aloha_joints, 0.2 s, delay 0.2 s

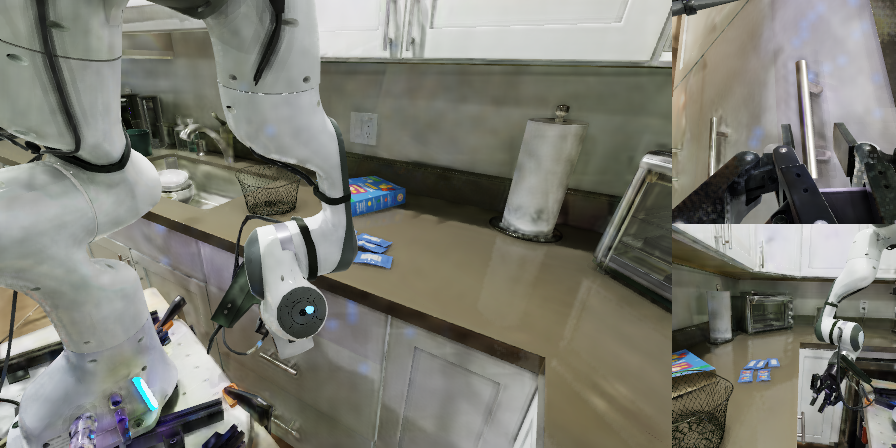R joints -63 22 32 -162 79 136 -48, 298 29 -73, 31 75 -58, 75 19 64, 33. Camera -19 -499 430, 63 64 -44, 72 -70 2
[-1.103, 0.379, 0.564, -2.823, 1.372, 2.376, -0.846, 0.38]

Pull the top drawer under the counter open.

[-1.066, 0.389, 0.550, -2.796, 1.414, 2.401, -0.869, 0.38]
